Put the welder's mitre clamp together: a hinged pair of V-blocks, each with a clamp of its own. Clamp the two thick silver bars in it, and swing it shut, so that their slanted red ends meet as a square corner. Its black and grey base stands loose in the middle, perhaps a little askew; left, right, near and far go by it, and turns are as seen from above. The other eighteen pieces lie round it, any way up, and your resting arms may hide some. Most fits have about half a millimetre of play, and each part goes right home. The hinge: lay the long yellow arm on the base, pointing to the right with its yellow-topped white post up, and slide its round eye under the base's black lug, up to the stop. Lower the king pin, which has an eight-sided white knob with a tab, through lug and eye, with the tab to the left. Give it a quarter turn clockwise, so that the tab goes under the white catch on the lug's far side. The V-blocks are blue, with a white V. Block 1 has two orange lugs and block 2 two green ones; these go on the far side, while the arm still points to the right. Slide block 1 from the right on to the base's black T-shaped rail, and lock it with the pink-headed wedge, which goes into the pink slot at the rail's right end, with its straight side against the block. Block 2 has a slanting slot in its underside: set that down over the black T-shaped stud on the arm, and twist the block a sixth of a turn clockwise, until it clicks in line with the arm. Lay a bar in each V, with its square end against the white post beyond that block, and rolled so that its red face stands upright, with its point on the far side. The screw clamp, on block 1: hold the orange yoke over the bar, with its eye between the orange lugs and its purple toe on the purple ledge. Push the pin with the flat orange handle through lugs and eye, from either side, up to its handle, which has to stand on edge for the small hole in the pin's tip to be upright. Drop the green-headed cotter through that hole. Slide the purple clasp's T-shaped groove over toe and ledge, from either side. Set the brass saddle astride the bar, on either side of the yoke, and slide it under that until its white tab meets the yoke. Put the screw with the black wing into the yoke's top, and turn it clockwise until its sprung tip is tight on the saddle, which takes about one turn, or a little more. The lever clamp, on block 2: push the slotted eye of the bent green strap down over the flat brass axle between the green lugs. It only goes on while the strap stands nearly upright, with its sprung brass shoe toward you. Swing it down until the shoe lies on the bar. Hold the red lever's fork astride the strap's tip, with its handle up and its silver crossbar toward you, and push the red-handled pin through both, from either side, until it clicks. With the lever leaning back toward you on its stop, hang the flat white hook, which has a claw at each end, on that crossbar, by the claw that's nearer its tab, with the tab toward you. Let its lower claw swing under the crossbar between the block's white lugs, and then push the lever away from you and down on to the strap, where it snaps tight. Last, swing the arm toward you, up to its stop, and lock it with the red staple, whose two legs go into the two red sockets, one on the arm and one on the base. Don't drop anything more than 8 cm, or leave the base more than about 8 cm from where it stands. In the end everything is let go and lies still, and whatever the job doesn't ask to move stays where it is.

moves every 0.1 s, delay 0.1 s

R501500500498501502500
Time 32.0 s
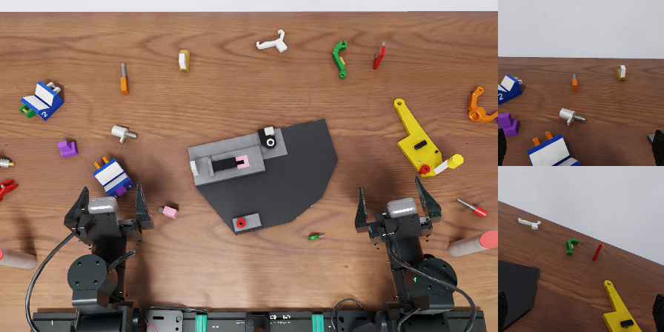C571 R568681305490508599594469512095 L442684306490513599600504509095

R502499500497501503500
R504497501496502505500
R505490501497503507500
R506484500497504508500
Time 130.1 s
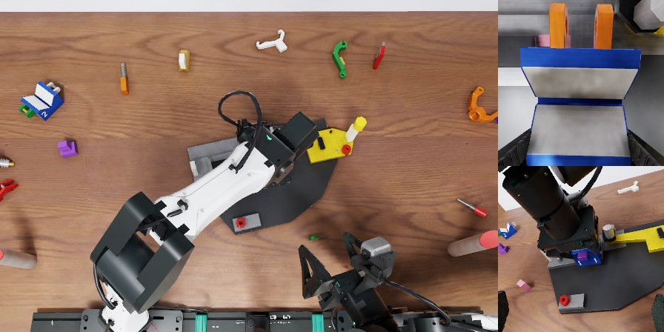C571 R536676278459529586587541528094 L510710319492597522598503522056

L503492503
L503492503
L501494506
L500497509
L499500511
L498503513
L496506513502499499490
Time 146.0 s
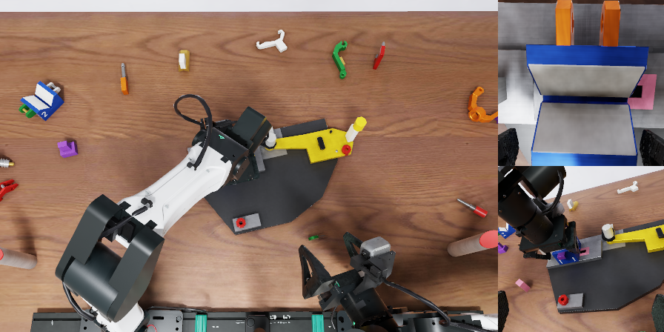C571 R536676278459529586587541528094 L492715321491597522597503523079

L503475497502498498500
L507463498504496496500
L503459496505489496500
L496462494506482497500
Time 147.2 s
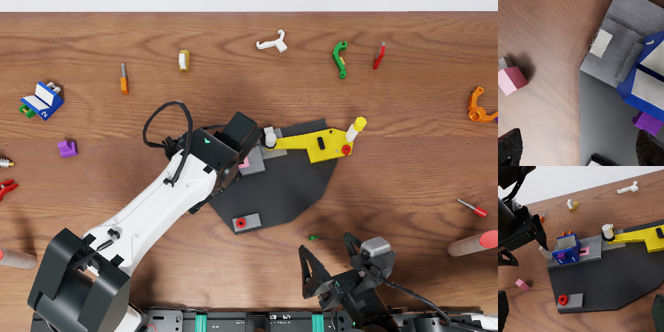C571 R536676278459529586587541528094 L480703309478597514573507568069

L478512490506471503485
L477514491507471503489
L477516491507472504485
L481514493508474503490
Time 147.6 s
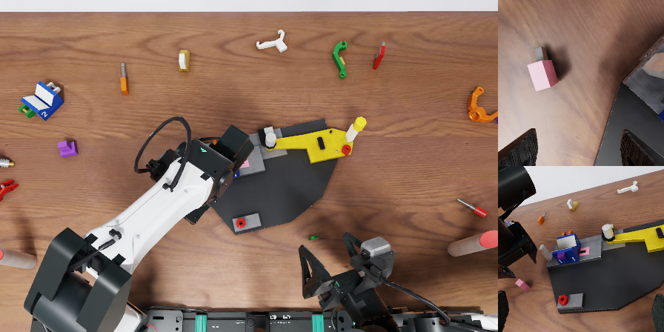C571 R536676278459529586587541528094 L473709304470595508553509584049

L486510497507480502495
L488508498507483502500
L489507499507485502500
L490507499506487502500
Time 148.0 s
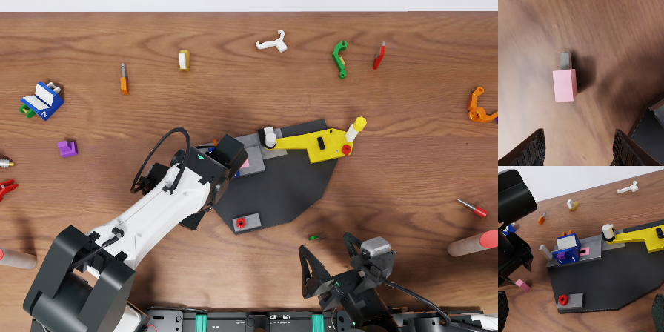C571 R536676278459529586587541528094 L469712301466594507538507592045

L491506500506488501500
L492505500506490501500
L492505499505490501500
L493504499505491501500
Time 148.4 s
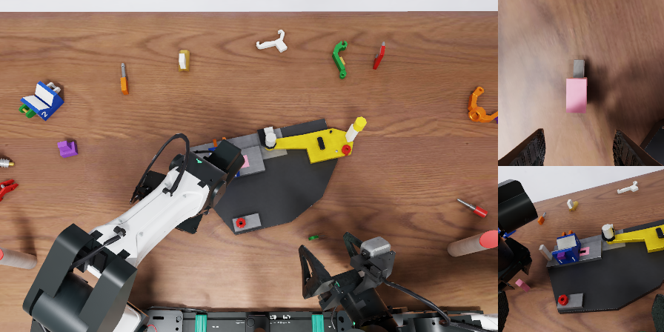C571 R536676278459529586587541528094 L467714299464593506530506595045

L493504500505491501500
L494503501505493501500
L496501503504495500500
L497500504504496500500
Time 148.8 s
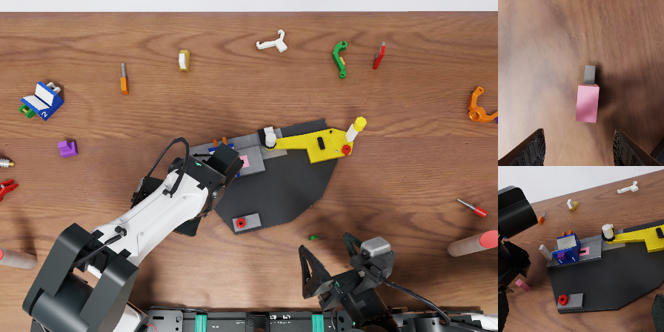C571 R536676278459529586587541528094 L466715299463593505525505597045

L498500504504497500500
L498500504504497500500
L498500504503498500500
L498500503503498500500
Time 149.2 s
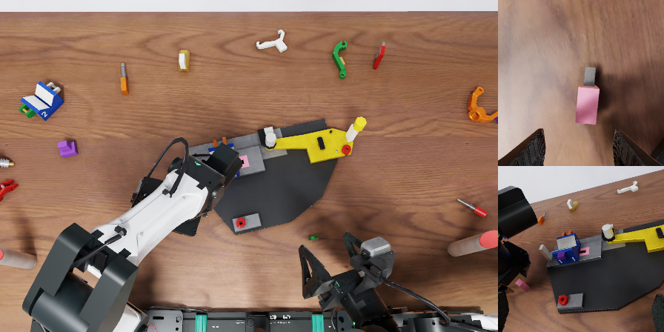C571 R536676278459529586587541528094 L465715299463593505524504597045

L499500503503498500500
L499500503503498500500
L499500503503498500500
L499500503503498500500
L499500503503498500500
L498500503503498500500
L498500502
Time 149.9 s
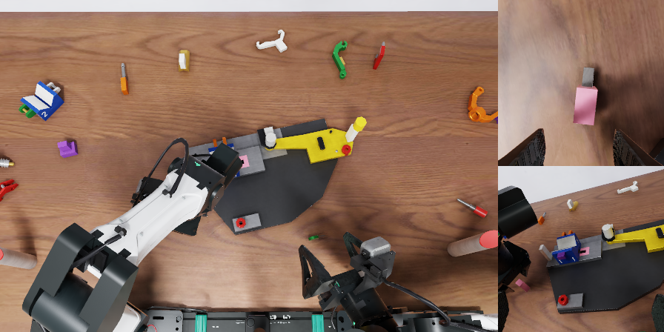C571 R536676278459529586587541528094 L465715299463593506523503597045

hold
hold
hold
L502493503501502500500
L505486504502505499500
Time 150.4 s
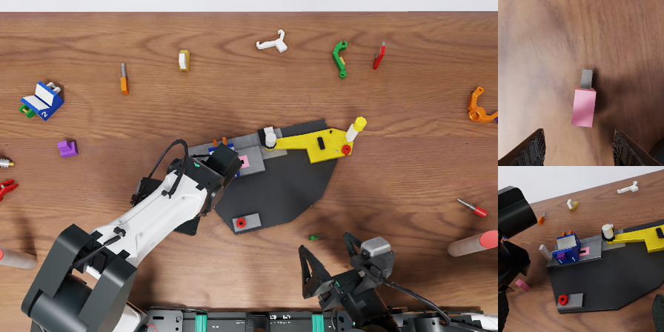C571 R536676278459529586587541528094 L465715299462592507522502597045

L511474508504510499500
L516465509504514499500
L521458512506518499500
L523455511507521498500
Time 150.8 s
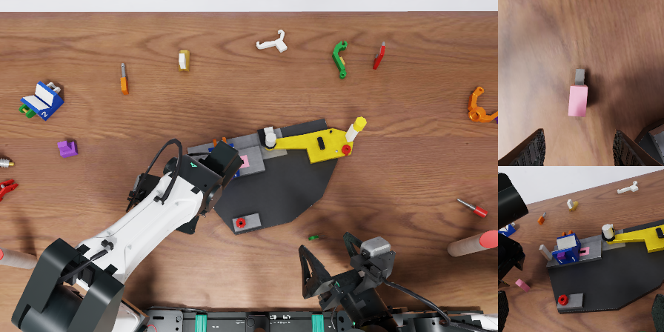C571 R536676278459529586587541528094 L467707301464592514529497596045

L520460508506519499500
L520459506506520500500
L520457503506522501500
L518462503506520500500
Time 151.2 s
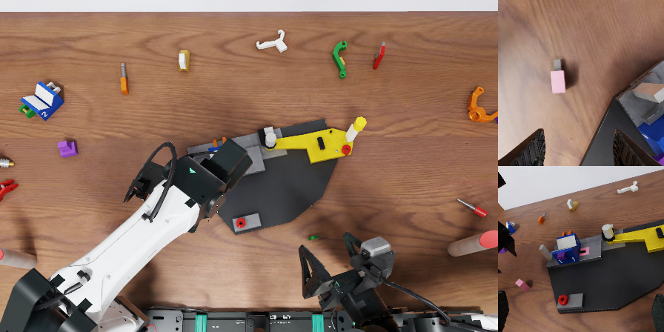C571 R536676278459529586587541528094 L472695302469591526545491589045

R504499503501501499500 L518460502507521500500
R507499505502502498500 L518458499507523501500
R507499505502502498500 L516466499506519502500
R511499507503504497500 L516464498507521501510
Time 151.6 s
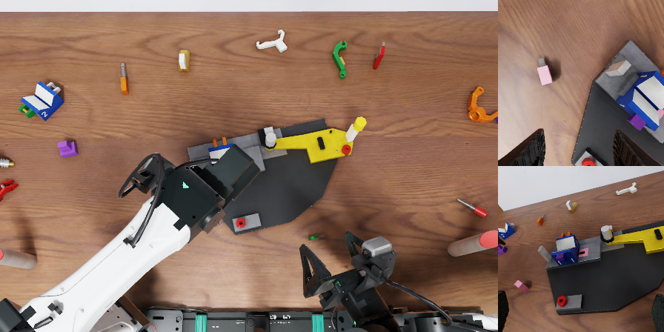C571 R537675279460528587587540527094 L477683301476589538560483578045

R516500509504507496500 L516462496508523502510
R522499513506510494500 L518457493510526502515
R526497515508512493500 L518454493511527502510
R529496518509515490500 L517457491511527504515
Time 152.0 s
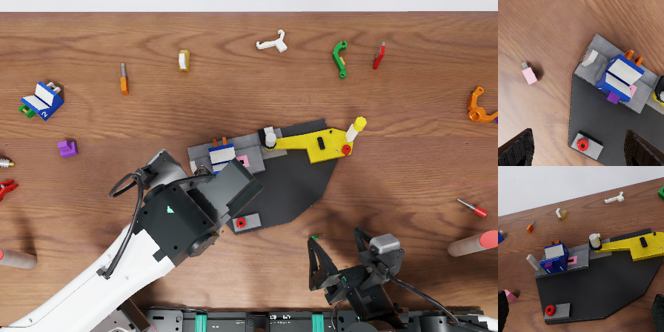C571 R542674282468526591590537521094 L481672299486585551575476561063

R530496519509517487500 L516459491512526504511
R511494522507514486500 L514462490512525505514
R491492524504510487500 L512463490512524504510
R484499520501504484500 L510470493510519504505
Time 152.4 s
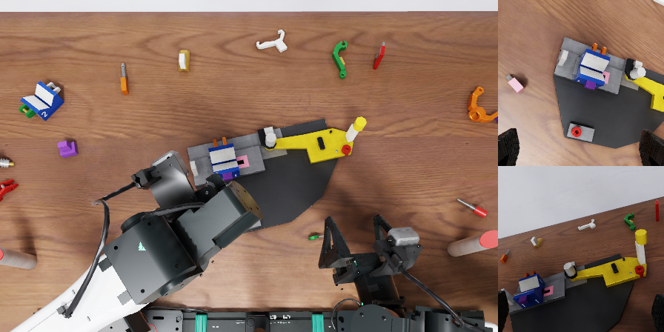C571 R546668289487518597594534506094 L484662295498578562588471539083

R473503515499496486500 L509472493509517504510
R465496512500490493500 L510473493509517503510
R459495512500488495500 L511471492510517503505
R469497508499489495500 L509475494508514502500
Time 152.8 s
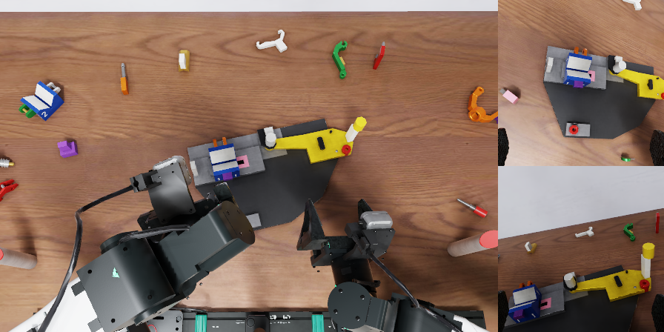C571 R537667295486519597596527509094 L485656292506573568593471523092

R467495507500488496488 L508475494508513502500
R462491508501486499488 L507474493509514502500
R456490510502484499493 L508469490510516501500
R467495507501487497500 L506474493509513501500
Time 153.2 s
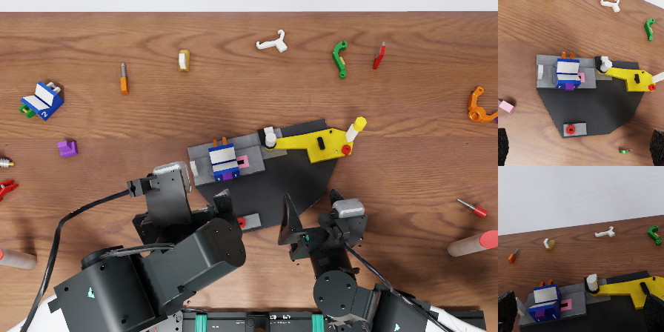C571 R526666298476518595595526519083 L486650290514568572595470510092

R465495505502486497490 L505474493509513501500
R461491506504484499490 L504474492509513502500
R454491508505482498495 L503471490510515502500
R466495505503485497500 L503475492508511501500
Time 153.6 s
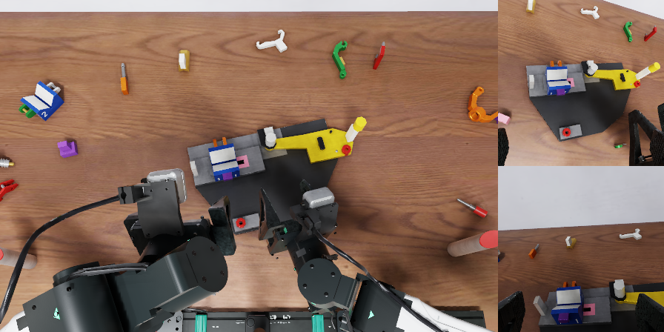C571 R514666301465516592592524531073 L486644287522562575595470497092

R464497503504484496490 L502478493507510502500
R460495503506483498490 L501479493507510502500
R456498504506482497495 L501480492507510502500
R454504503506480494491 L500481493507510502500
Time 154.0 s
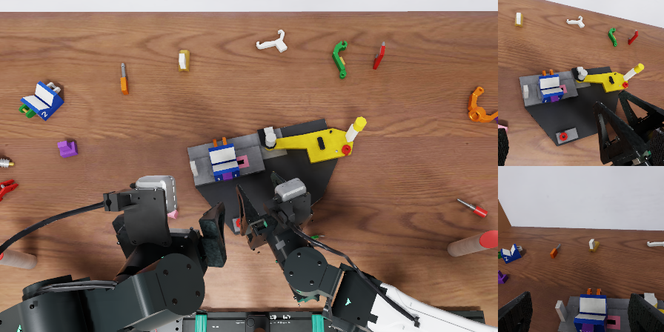C571 R503667303454513588588521543063 L485639285529557577594469488092

R453506502507478494491 L499481493506509502500
R458505501507480495500 L500484495505507502500
R459511498507479494492 L502487496504506502500
R459514497507479493492 L503491497502505502500
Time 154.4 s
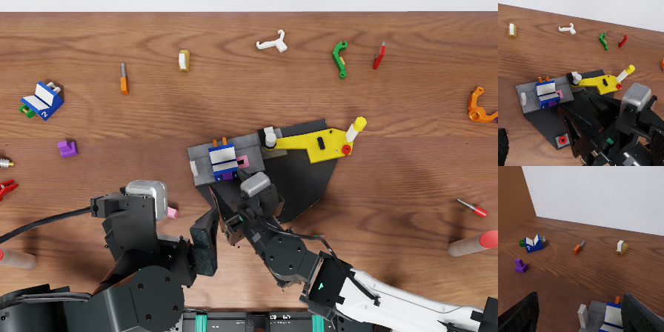C571 R491671304440511579580515559051 L483635284532553578594469482092

R464514497507480493500 L503492497502504502500
R466519496506480493500 L503493497501504501500
R467522495506480493500 L503493497501504501500
R469525494505481493500 L503493497501504501500
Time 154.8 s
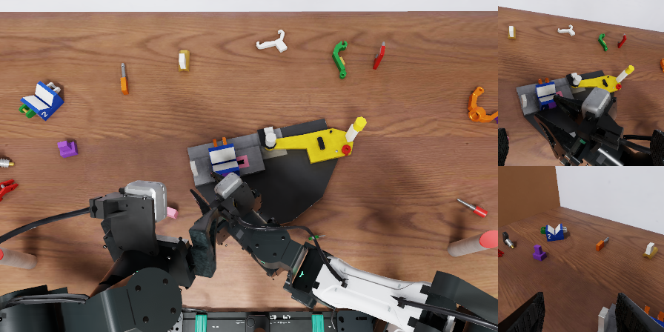C571 R481679304428513568569507572047 L483635284533553578594470481092

R473530493504481492500 L503494498501503501500
R477532493503481492500 L504494498501503501500
R478534493502481492500 L504494498501503501500
R484522493502485495500 L504494498501503501500
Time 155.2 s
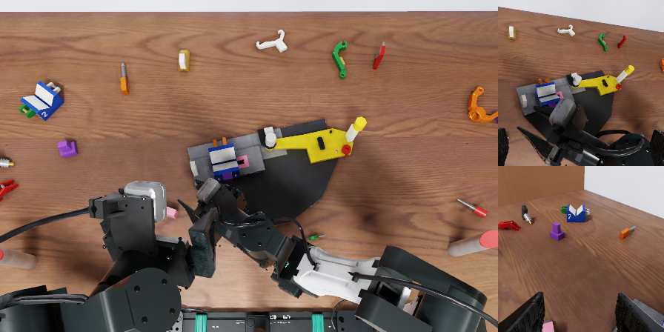C571 R474691303420520557558501582047 L483635284533553578594470481092

R487522492501486495500 L504494498501503501500
R488525492500486495500 L504494498501503501500
R489534493499485493500 L503495498501503502500
R492527493499488495500 L503498499500502502500
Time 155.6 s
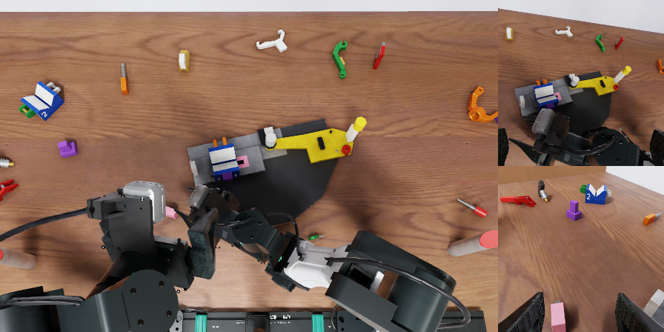C571 R471702301416528547548499588047 L483633283534552578593470479092

R494522493499489496500 L502500500
R494517494499490498500 L502501500
R496518495499490497500 L502501500
R497517495499491497500 L502501500
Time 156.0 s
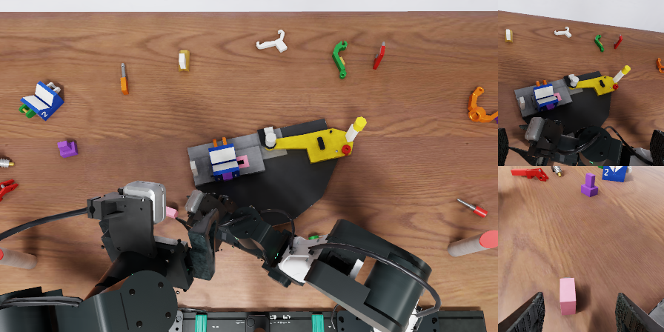C571 R470710299415534540542499591047 L484633283535552578593470479092

R497512496499492498500 L502501500
R497508497499494499500 L502501500
R499508497499495499500
R499508497499495499500
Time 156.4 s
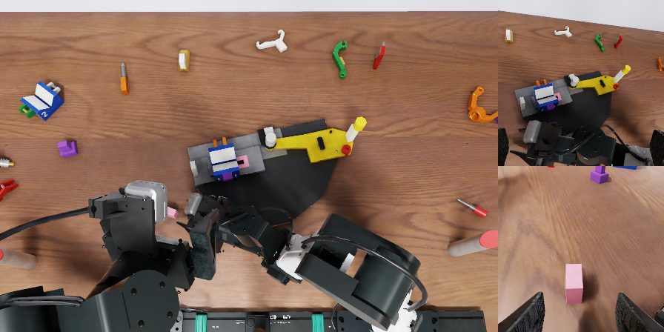C571 R470714298414536536538499592047 L484633283534552578593471479092

R500510497499495499500
R500509498499495499500
R500509498499495499500
R499505499500495500500
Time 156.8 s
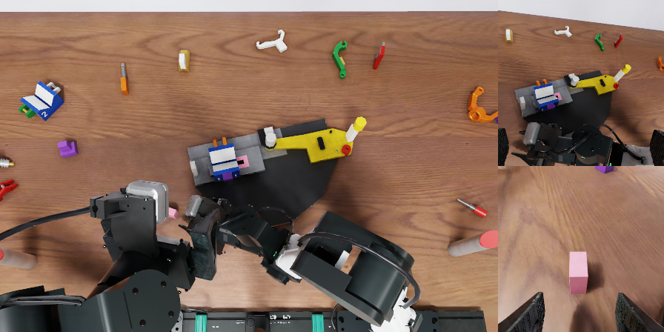C571 R471717298414539533536500593047 L484633283534553578593471478092

R498502499500496500500
R498500499500496501500
R499499500501497501500
R499499499500497500500
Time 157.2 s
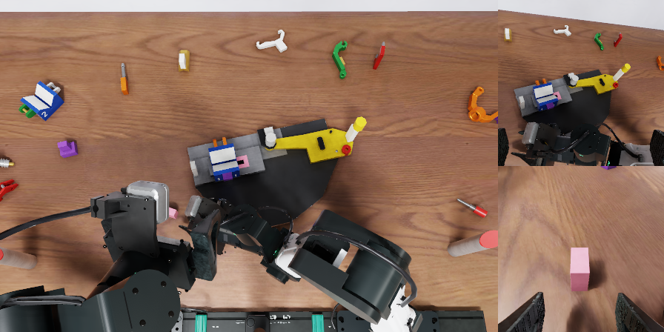C571 R470718297414539532535501594047 L484633283535553577593471478092

R499500500500497500500
R496501501500496501500
R491501503501496502500
R489503504500496502500
R489504504500496502500
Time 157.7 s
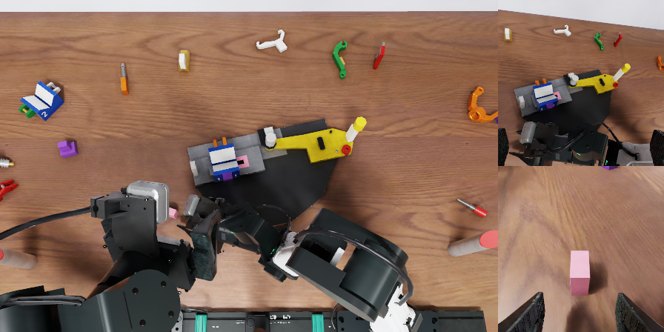C571 R468719298414539532535501594047 L484633283535553577593471478092

R488503503500496502500
R489503503500496502500
R492502501500497501500
R492502500500497501500
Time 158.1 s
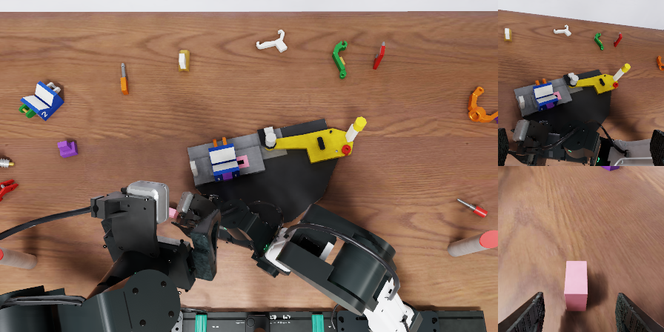C571 R465720300413539531534501594047 L484633283535553577593471478092

R492502500500497501500
R492504501500497501500
R492504501
R492504500
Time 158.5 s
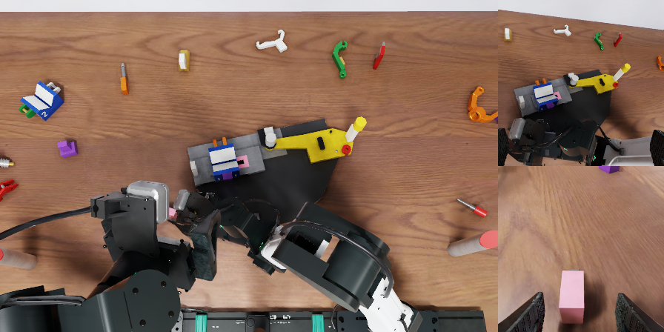C571 R463720301413538531534501594047 L484633283535553577593471478092

R494502499
R497503498
R498503497
R498503497
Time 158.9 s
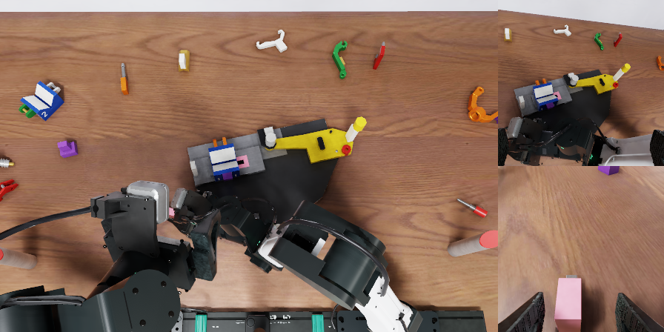C571 R462720302413537532534501594047 L484633283535553577593471478092

R498502497
R498502497
R498502497
R498502497
R498503497
R498502497
R499501497
R499500497
R499500498
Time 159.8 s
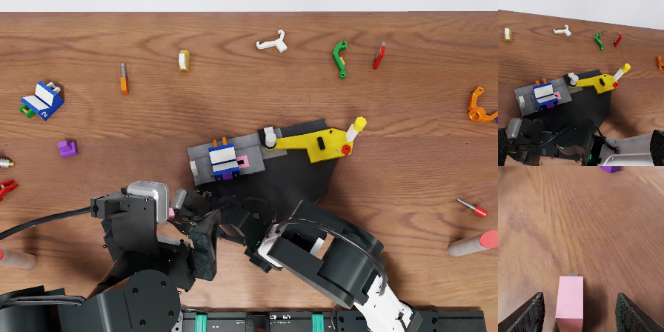C571 R462721302413538531534501594047 L484633283535553577593471478092

R499500498
R499500498
R499500498
R499500498
R499500498
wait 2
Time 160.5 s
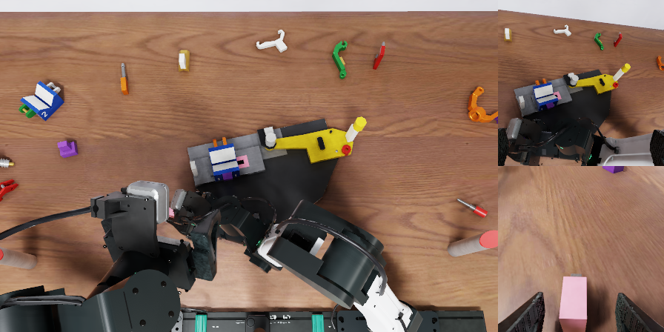C571 R462721301412538529532501595047 L484633283535553577593471478092

hold
hold
R500500500500500500460
R500500501500500500460
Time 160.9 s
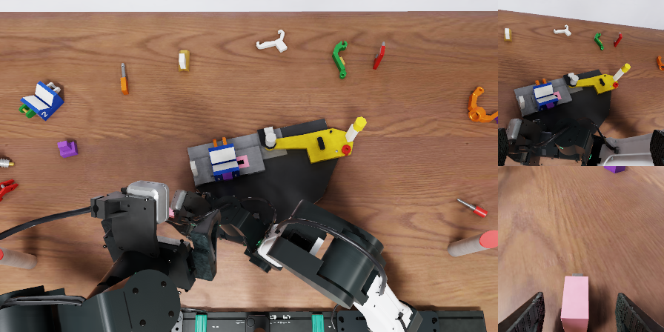C571 R462721301412538529532501595025 L484633283535553577593471478092

R500500501500500500476
R500500501500500500486
R500500500500500500486
R500500500500500500486
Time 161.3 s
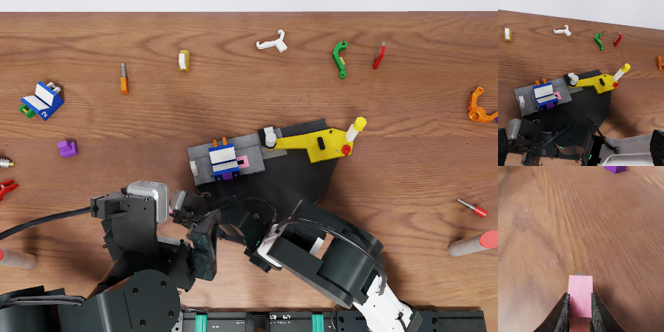C571 R462721301412538529532501595014 L484633283535553577593471478092

R501492501
R501483501
R501469501
R501455501500501501490
R497444509496504502490
R494436518492507504490
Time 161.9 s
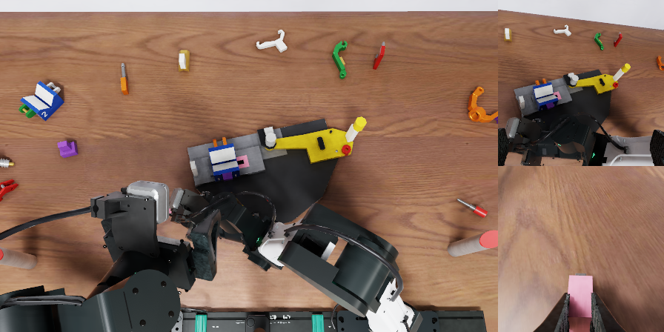C571 R463718300415546526532504595014 L484633283535553577593471478092

R492442519493507506490
R496450523490510507490
R501461524484512505490
R504465525480514504490
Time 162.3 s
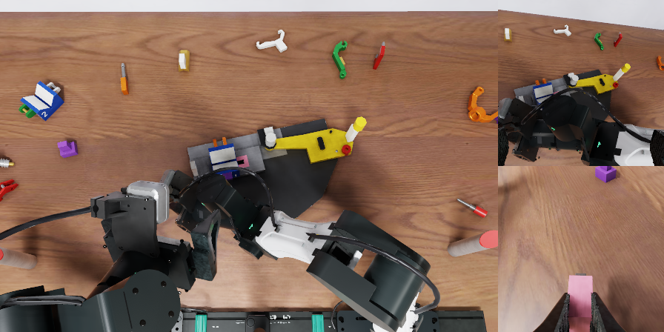C571 R461709305418551527539515591014 L484633283535553577593471478092

R504460526480515505490
R505457525481516507490
R506458524481517507490
R508461523481517506490
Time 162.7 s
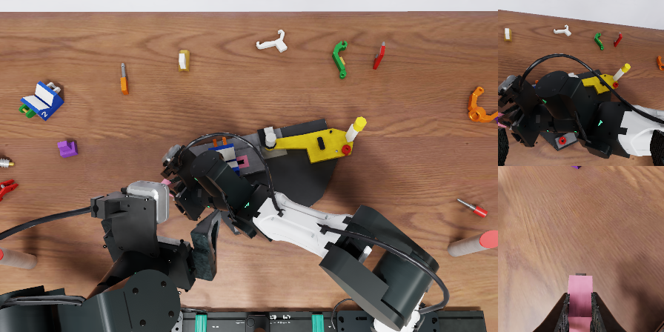C571 R464705312425560526553533578015 L484633283535553577593471478092

R509463522481517506490
R510463521481518506490
R511464520481519506490
R511465519482519506490 L502504501498499500500
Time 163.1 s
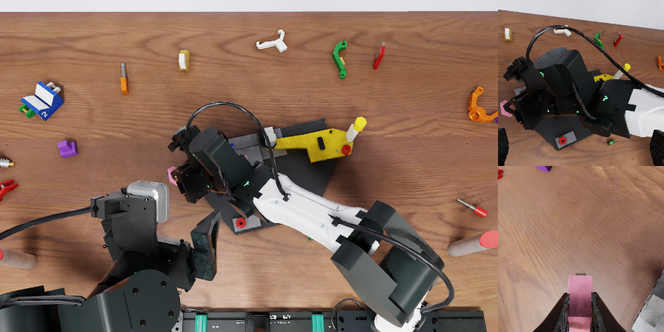C571 R467703318431568524567546558015 L484633283535553577593471478092

R512466518482519506490 L505509502496499499500
R514469517482520505490 L508515503492498499500
R515471516482520505490 L509521503489497499500
R515473515483520505490 L513532505487498501500
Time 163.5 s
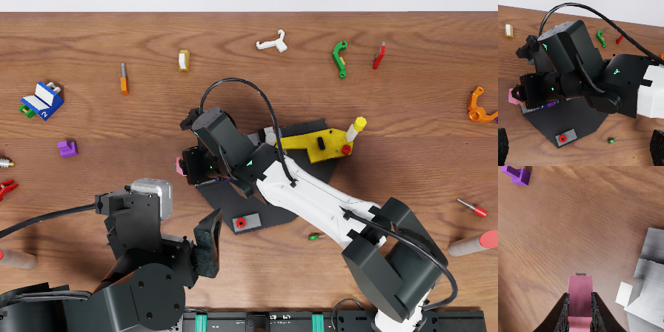C571 R472699322436574522576555534015 L485636284533557576594471481092

R515475514483520504490 L516542507485498502500
R511478511488515504490 L513536505488499502500
R508480510490514504490 L515537506491500503500
R510484508490513503490 L515537509495501503500
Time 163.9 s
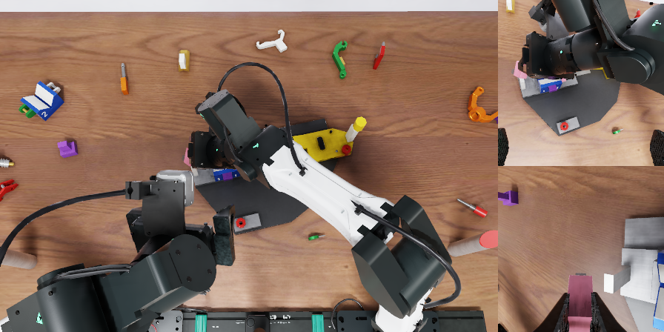C571 R476695324439577521580559513015 L490645287529566570595472486092

R512486508489514502490 L515543513497501505500
R509488508492511502490 L510536510497501506500
R509489508492511502490 L507536510500502507500
R510490507490512501490 L508538512504503506500
